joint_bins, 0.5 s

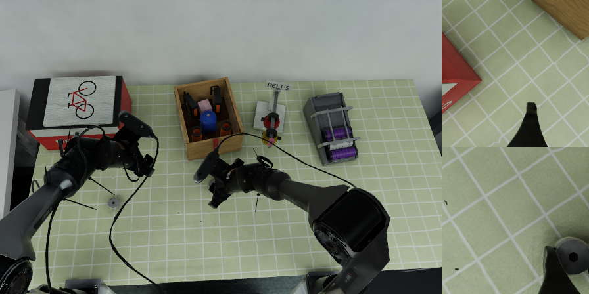R joints 37 106 -51 27 18 -44, 285 -42 29, 22 34 -92, 84 -55 0, 29. L joints -22 90 -57 -12 37 27, 335 148 128, 34 -25 -91, -63 -78 -2, 56. Camera -1 -7 909, 41 -6 -91, -5 -100 4

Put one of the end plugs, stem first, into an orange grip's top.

126 115 110 107 157 148 47 134 99 181 141 97 95 143
